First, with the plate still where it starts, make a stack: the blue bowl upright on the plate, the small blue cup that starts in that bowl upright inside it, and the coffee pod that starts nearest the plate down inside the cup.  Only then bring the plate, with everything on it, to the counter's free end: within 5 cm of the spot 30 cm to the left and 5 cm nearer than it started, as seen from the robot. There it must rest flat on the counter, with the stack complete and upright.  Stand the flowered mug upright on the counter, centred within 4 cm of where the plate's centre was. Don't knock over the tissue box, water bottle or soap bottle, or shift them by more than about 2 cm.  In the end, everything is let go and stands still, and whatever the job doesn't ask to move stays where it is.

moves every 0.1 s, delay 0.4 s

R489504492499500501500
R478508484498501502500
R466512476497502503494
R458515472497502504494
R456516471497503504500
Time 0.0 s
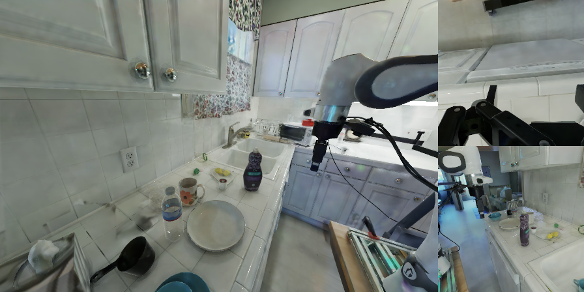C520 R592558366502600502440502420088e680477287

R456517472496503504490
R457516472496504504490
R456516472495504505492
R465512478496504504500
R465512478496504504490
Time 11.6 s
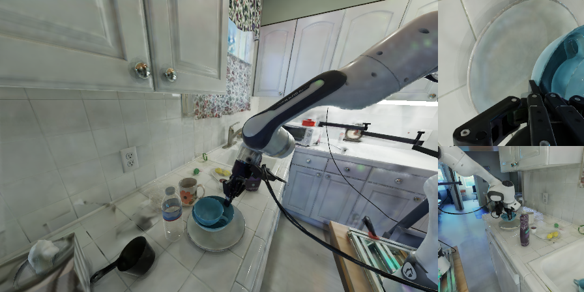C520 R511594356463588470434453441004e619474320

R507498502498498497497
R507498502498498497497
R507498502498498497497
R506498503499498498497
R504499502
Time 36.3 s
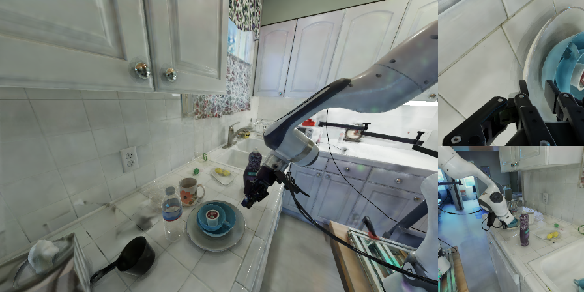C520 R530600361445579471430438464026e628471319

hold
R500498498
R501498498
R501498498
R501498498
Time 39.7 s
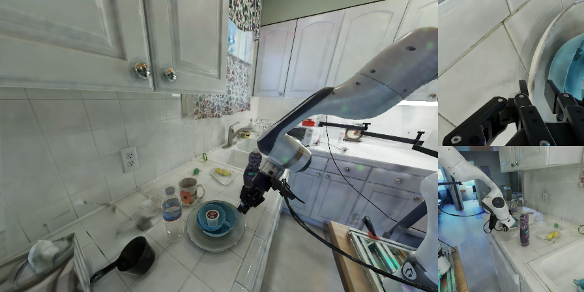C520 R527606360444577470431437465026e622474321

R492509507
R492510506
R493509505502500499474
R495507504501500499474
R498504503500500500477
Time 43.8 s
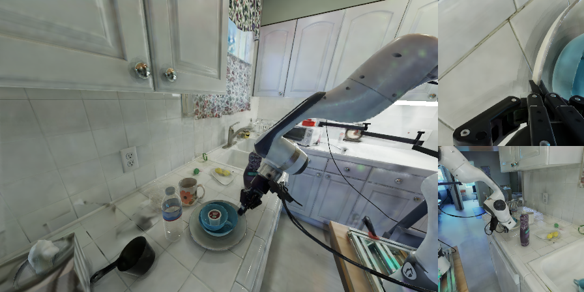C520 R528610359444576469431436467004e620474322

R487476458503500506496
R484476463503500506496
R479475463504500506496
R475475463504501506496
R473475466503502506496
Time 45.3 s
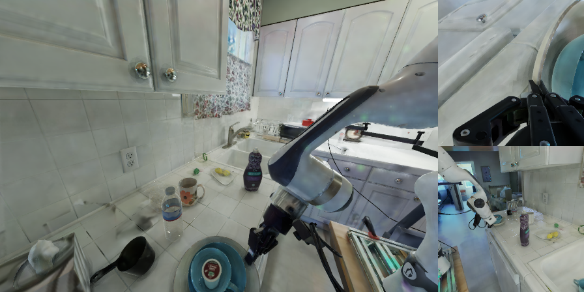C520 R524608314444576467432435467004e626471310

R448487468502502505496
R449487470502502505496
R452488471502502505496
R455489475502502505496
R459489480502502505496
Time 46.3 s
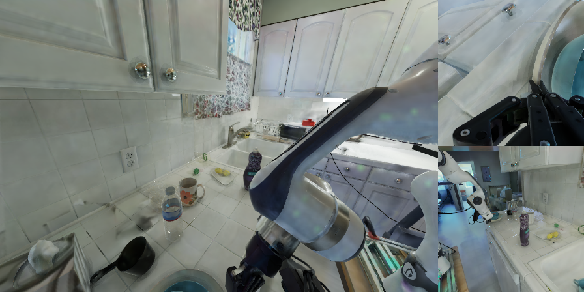C520 R508609292443575467432434467004e614475305

R478497494505501498496
R480500494505501497496
R481501494505501497496
R484502495504502498496
R486503496503502499496
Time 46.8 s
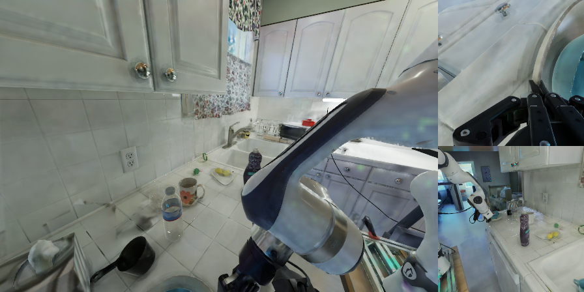C520 R504609290444577468432436465004e611477304

R488503497503502500497
R488504498503501500496
R488503498503501500497
R489504498
R492503499502501500515
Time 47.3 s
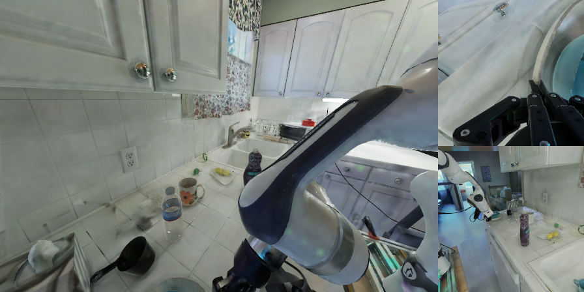C520 R502609289446578469430438465004e609477303

R495502500501501500515
R498501501501501500515
R499498501500500500505
R499495501
R500494501
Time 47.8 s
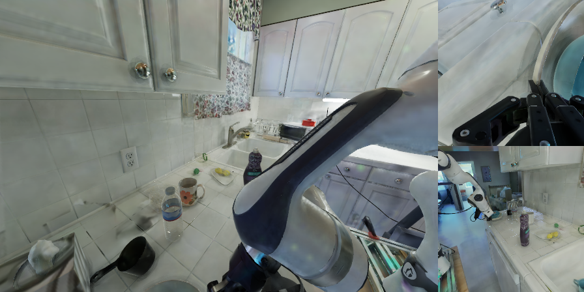C520 R500610288446579472430439463014e607479302

R501495501
R502495502
R502496502
R502496501
R503497501
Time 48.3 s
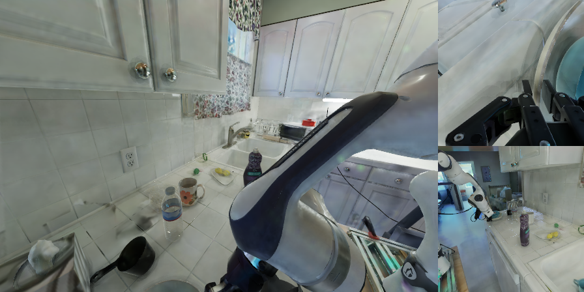C520 R499611288446580472429439464019e606479302

R503498500
R504499500
R504500500
R503500499
R502500499
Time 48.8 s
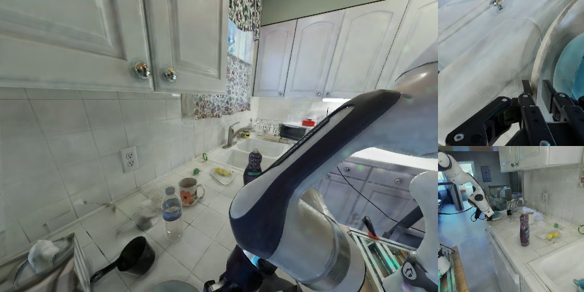C520 R499610288446579473430439463019e606479302

hold
hold
hold
hold
hold
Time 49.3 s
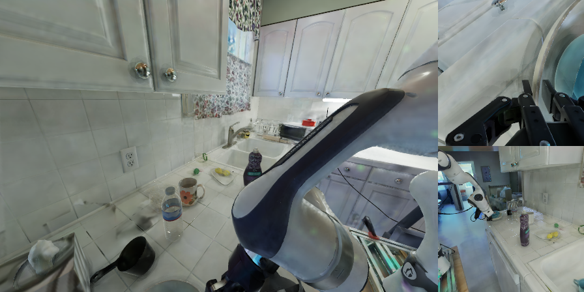C520 R500610289446580473429440463019e607479302

hold
hold
R506490504
R514480507
R515469521503500500500
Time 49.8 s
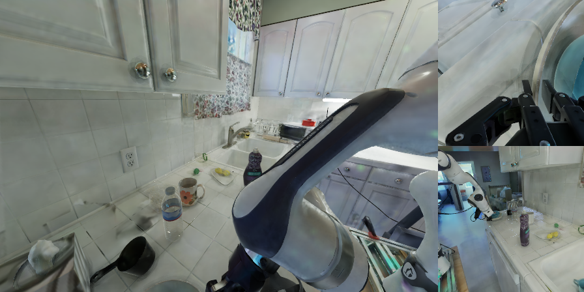C520 R500609288446579472430439463019e608478302

R515460533506499500500
R510462541508498499500
R506468545509498499500
R502476545510498498500
R501487531507499499500
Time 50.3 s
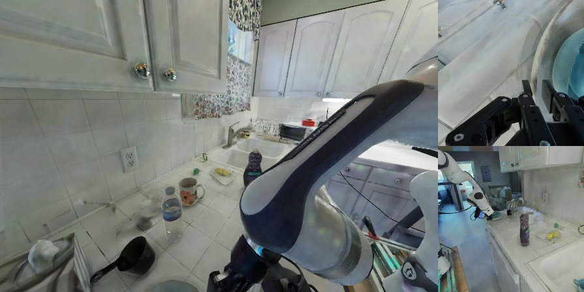C520 R502604293447580474430441461019e613476303

R498490530507498498506
R496490533508497498506
R493487540510497498506
R494488531508498499500
R492487532508498499500
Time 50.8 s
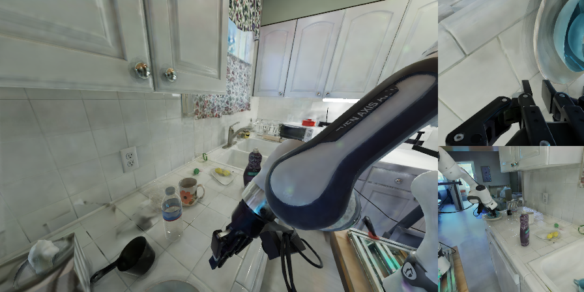C520 R503595309449584482430447453019e621472306

R490487533509497499500
R488486540511496499500
R488488530508497499500
R484487532509497499506
R480486534510497499506
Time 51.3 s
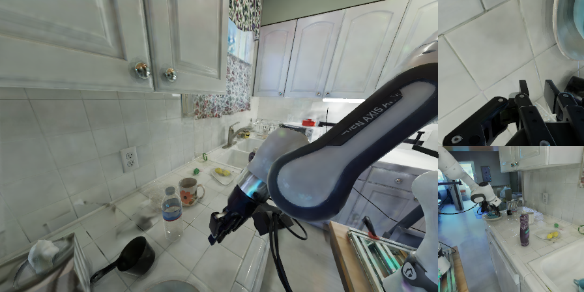C520 R501592322452587491430456444025e623472308

R477485540512496499500
R479488531509497499500
R475491533509497499500
R471492535510497499500
R467492541512496498500
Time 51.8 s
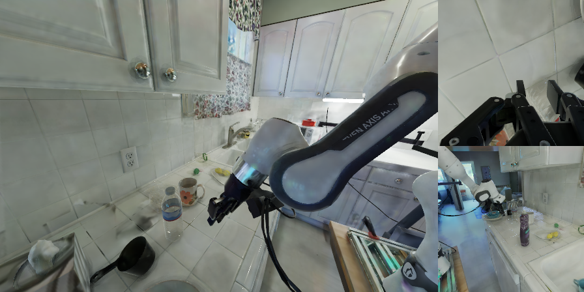C520 R500588336454589501432466436032e623472311

R470495532510497499500
R466496533510497498505
R462496534511497498505
R457495538512496498500
R462497529509497499500
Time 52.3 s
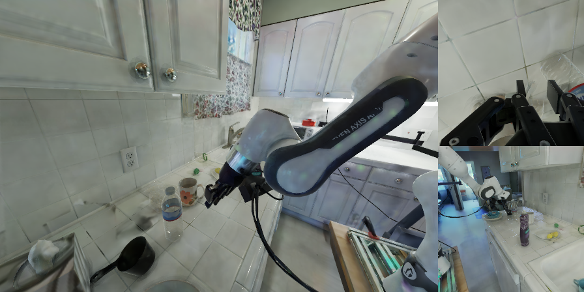C520 R496584349456589511433476430032e621473313

R458499527509497499500
R454500527510496499500
R451499528511496498500
R455500523509496499500
R455503517508497499500
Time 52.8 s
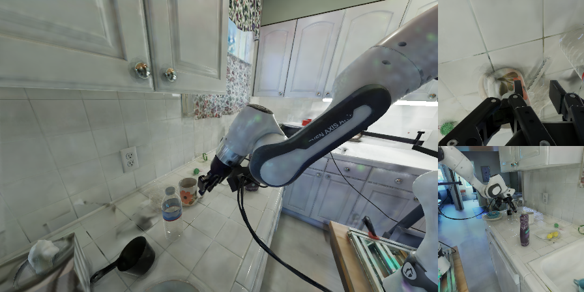C520 R489582361458588520434485426037e614476314

R458505512507497499500
R460506509507497499500
R462506507506497500500
R465505505505497500500
R468504504505498500500
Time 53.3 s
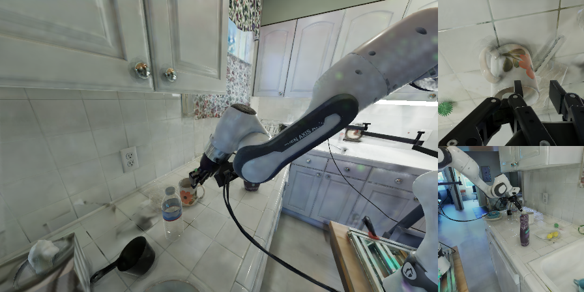C520 R480582369459587527436494423037e606480316

R471504503504498500500
R472503502504498500500
R473503502504498500500
R473503501504497500500
R476503500503498500500
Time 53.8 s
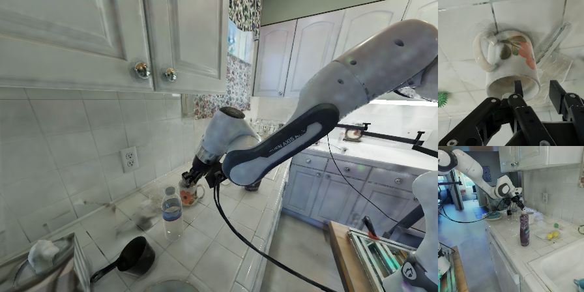C520 R474583372459586530437497422037e600484316

R479503498503498500500
R481502497502498500500
R482502496502498500500
R483501496
R483501496
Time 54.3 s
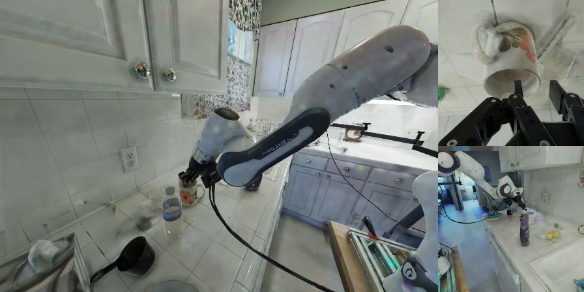C520 R471584374459586532437499422037e598486316

R485502496
R489502497
R493502499
R498500501
R501499502
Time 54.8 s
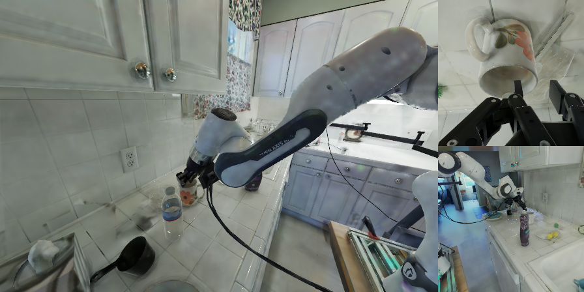C520 R468584373459585532438500421037e596487316

R502498501
R503498499
R502499498
R502499498
R502499498
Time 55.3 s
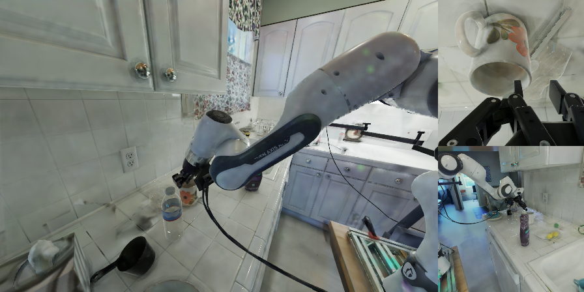C520 R466584374459585533439501421037e594488316

R502499498
R502499498
R502499498
R502499498
R502499498
R502499498
R502500498
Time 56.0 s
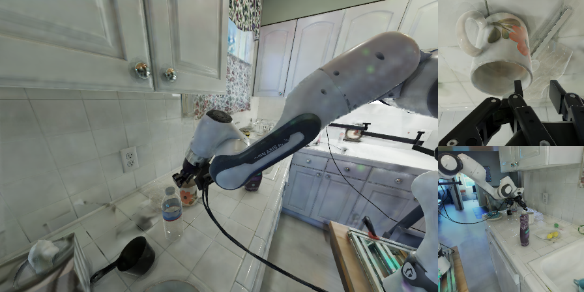C520 R466584374459585533438501421037e594488316

R502500498
R502501498
R502501499
R502501500
hold
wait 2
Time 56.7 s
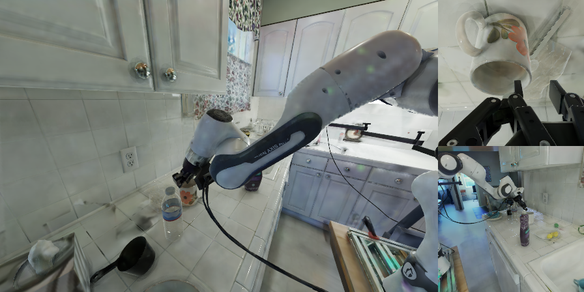C520 R466584373459585533439501421037e595488316

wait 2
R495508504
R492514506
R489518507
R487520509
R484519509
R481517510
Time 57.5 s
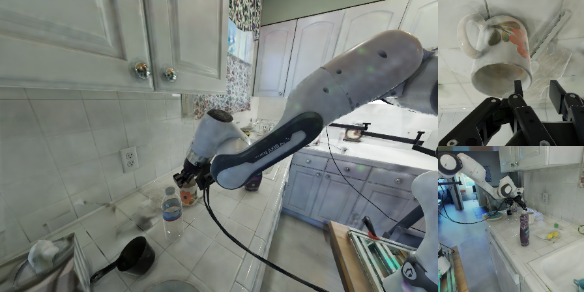C520 R467585373459585532439500421037e594488316

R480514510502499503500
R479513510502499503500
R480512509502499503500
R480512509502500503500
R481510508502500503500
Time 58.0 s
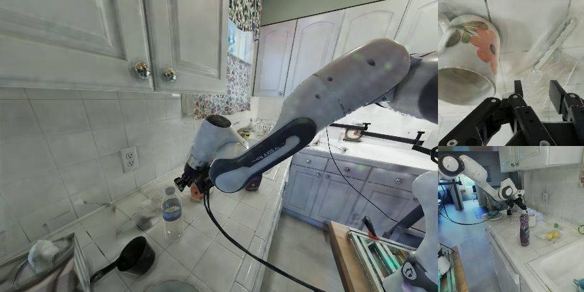C520 R467590374461586531438501421037e593490317

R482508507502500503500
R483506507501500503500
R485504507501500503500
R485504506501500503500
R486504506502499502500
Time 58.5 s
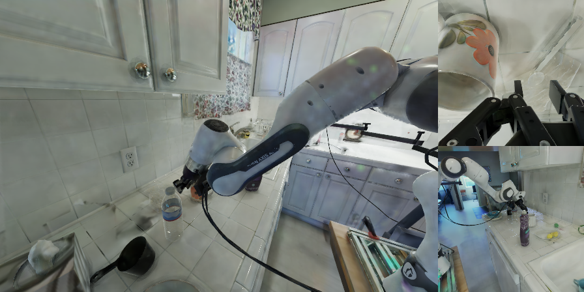C520 R465593375461586532439501421037e590492318

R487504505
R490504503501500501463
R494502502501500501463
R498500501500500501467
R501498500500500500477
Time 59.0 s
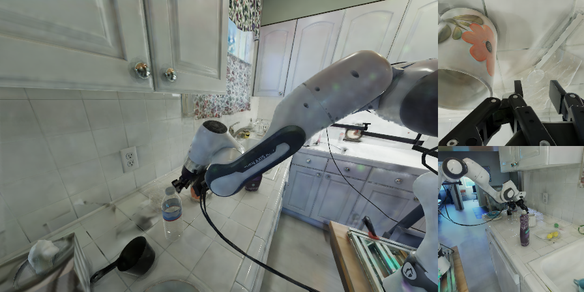C520 R463594376459585532439500421037e589494318

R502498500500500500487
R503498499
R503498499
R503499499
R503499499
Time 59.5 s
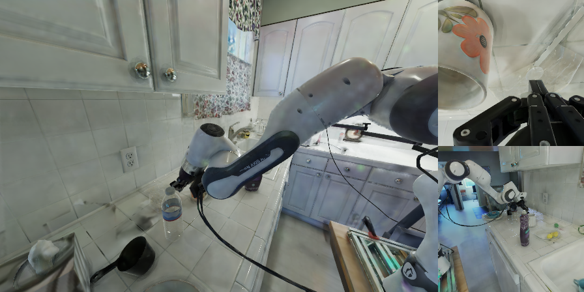C520 R461594377458585533439501421000e587496318

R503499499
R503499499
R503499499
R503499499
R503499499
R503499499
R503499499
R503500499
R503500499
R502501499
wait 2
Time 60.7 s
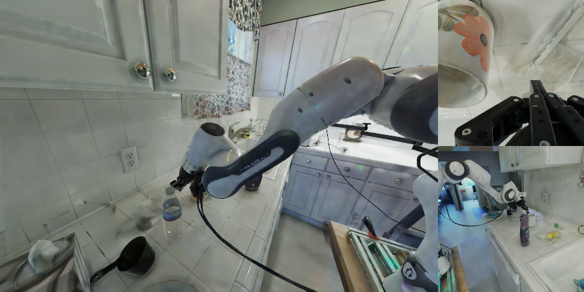C520 R461594377458585533439500421000e587496318

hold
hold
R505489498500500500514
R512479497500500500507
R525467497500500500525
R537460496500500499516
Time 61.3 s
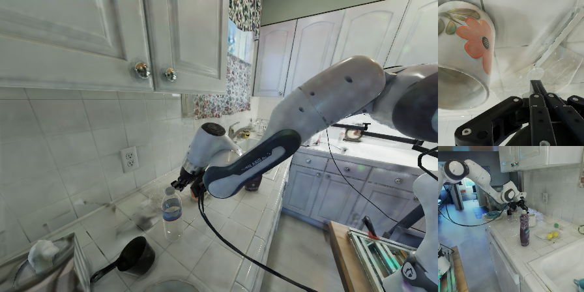C520 R462594377458585532439500421000e589494318

R538470501500501499526
R535483505500501498517
R528496508500501498507
R521504509
R515506510
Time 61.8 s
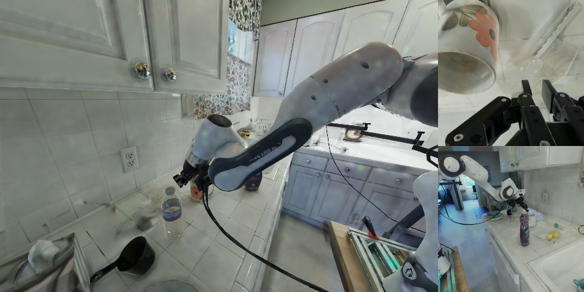C520 R467584376456584532440499420030e594489318

R511504511
R508502511
R507501511
R506500510
R504499508
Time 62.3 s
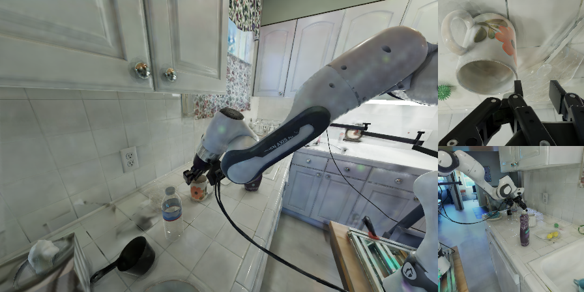C520 R475584378459585532439500421037e600484318

R502498507
R500497506
R499497506
R499498506
R499498506
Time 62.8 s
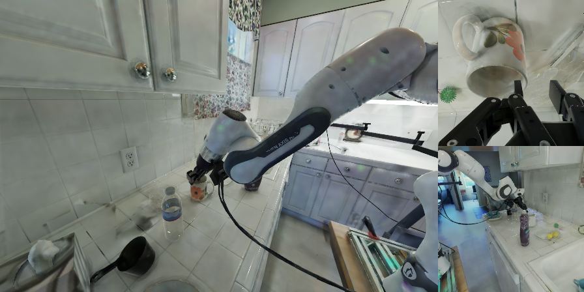C520 R477585380459585532439500421037e600484318

R500499505
R500499504
R499500502
hold
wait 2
R495509503
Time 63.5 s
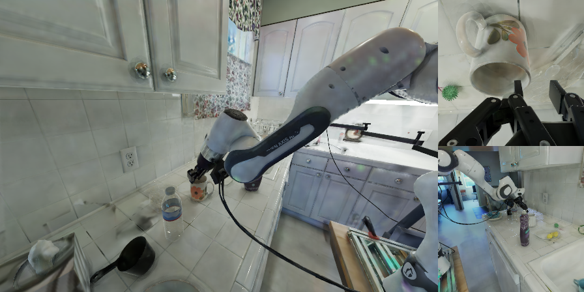C520 R477584381458585532439500421037e600484319

R492515506
R490518508
R488520509
R486519509
R484516508
R483513507
R484512506
R484511506
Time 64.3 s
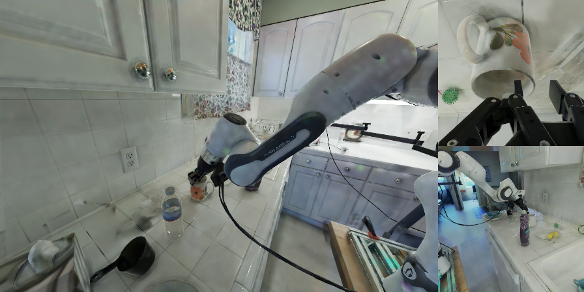C520 R477589382459585533439501421037e598486319

R484511505
R485510505
R487508504
R488506503
R489504502
